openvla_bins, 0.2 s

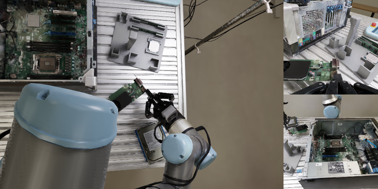R 26 -5 809, -53 -63 56, 80 -59 10, 2. Camera 867, 20 -8 -98

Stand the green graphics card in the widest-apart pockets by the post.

127 110 97 112 176 112 0
